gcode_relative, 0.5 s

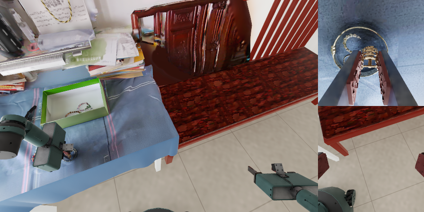R 352 -408 30, 63 3 -77, 2 -100 -2, 86. L 409 377 27, 0 0 -100, -98 -20 0, 14. Base. Camera 210 0 653, 58 -1 -81, 0 -100 0

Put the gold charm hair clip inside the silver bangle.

T2 G91 G1 X-1.0 Y0.0 Z-3.8 A0.0 B0.0 C0.0 S28.6
